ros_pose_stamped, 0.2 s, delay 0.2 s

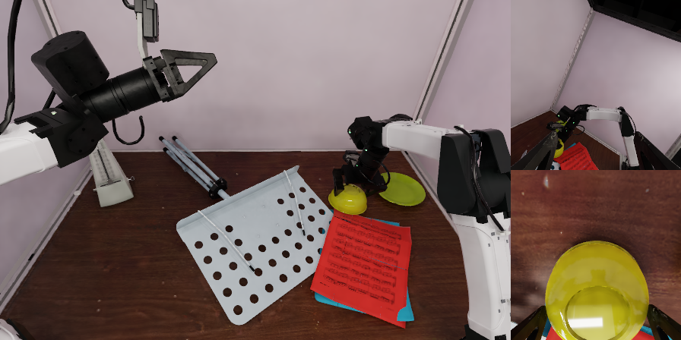R 470 -286 54, 17 9 -98, 5 -100 -8, 94. L 321 80 490, 37 -90 22, -87 -25 42, 75. Camera -163 0 661, 77 0 -63, 0 -100 0
right_pose: {position: {x: 0.4701, y: -0.2856, z: 0.0537}, orientation: {x: -0.995, y: -0.023, z: -0.085, w: 0.044}}
right_gripper: {position: 0.0944}
left_pose: {position: {x: 0.3207, y: 0.0803, z: 0.4898}, orientation: {x: 0.583, y: -0.225, z: 0.535, w: 0.568}}
left_gripper: {position: 0.0753}

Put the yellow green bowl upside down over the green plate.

right_pose: {position: {x: 0.4768, y: -0.2865, z: 0.0645}, orientation: {x: -0.993, y: -0.020, z: -0.105, w: 0.043}}
right_gripper: {position: 0.0834}
left_pose: {position: {x: 0.3208, y: 0.0802, z: 0.4896}, orientation: {x: 0.584, y: -0.224, z: 0.535, w: 0.567}}
left_gripper: {position: 0.0758}
